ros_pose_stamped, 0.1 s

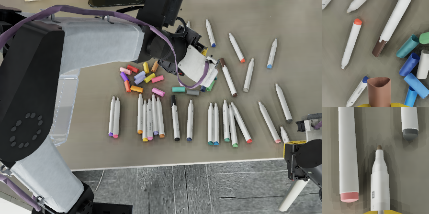R 191 -139 24, 74 17 -65, 21 -98 -2, 3. L 365 79 114, 42 -58 -70, -54 46 -71, 10. Camera -79 110 606, 52 8 -85, 8 -100 -4
right_pose: {position: {x: 0.1910, y: -0.1392, z: 0.0239}, orientation: {x: -0.904, y: -0.092, z: -0.414, w: 0.052}}
right_gripper: {position: 0.0033}
left_pose: {position: {x: 0.3653, y: 0.0789, z: 0.1144}, orientation: {x: -0.358, y: 0.848, z: -0.380, w: 0.090}}
left_gripper: {position: 0.0102}

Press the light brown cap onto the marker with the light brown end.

right_pose: {position: {x: 0.1908, y: -0.1352, z: 0.0252}, orientation: {x: -0.908, y: -0.098, z: -0.405, w: 0.039}}
right_gripper: {position: 0.0314}
left_pose: {position: {x: 0.3653, y: 0.0789, z: 0.1146}, orientation: {x: -0.357, y: 0.848, z: -0.381, w: 0.091}}
left_gripper: {position: 0.0000}
